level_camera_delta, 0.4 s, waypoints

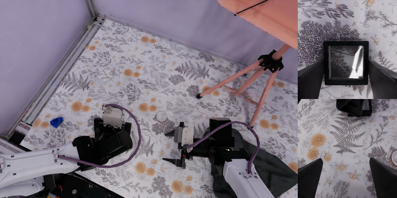R 63 673 101, -94 32 14, 14 0 99, 81. L -126 738 167, 10 71 70, 99 0 -15, 69. Camera 760, 0 92 38, 100 0 0

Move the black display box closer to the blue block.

R500500500500500500501 L500500500499500500515
